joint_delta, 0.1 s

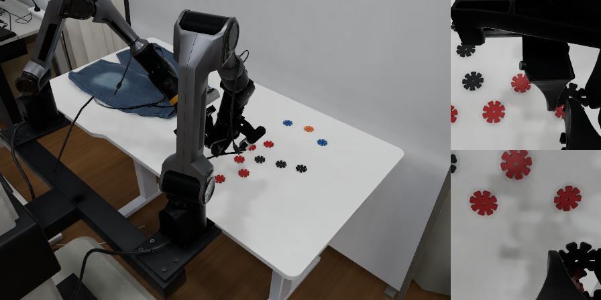R joints 18 102 -44 24 34 85, 243 -164 99, -5 23 -97, -100 -9 3, 31. L joints -50 123 -65 78 -26 -49, 236 -136 114, 3 -75 -66, -100 -6 2, 19. Camera -344 -717 794, 56 51 -66, 67 -74 0

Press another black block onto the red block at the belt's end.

R500500500500500500469 L499504498483511513501
